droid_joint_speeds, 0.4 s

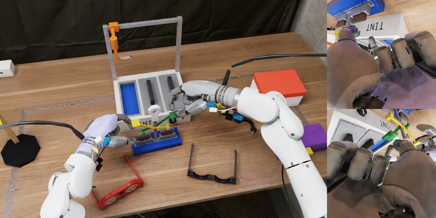R joints -47 -14 -5 -101 -38 11 48, 561 -49 165, -3 58 -82, -100 -6 -1, 3, tips -55 -155 224, -54 -164 225, -30 -142 132, -9 -144 128, 10 -152 121. L joints 58 27 13 -103 37 1 -15, 556 78 95, 11 -58 -81, 99 12 4, 28, tips -55 154 215, -55 192 217, -25 158 120, -4 160 116, 15 165 107. Camera 37 98 885, 59 -13 -79, -22 -98 0

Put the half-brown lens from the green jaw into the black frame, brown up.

[0.00, 0.00, 0.00, 0.00, 0.00, 0.00, -0.01, 0.97, 0.000, 0.000, 0.000, 0.000, 0.000, 0.000, 0.000, 0.000, 0.000, 0.000, 0.000, 0.000, 0.000, 0.000, 0.000, -0.04, -0.04, 0.08, 0.10, 0.04, -0.01, 0.08, 0.72, 0.000, 0.000, 0.000, 0.000, 0.000, 0.000, 0.000, 0.000, 0.000, 0.000, 0.000, 0.000, 0.000, 0.000, 0.000]
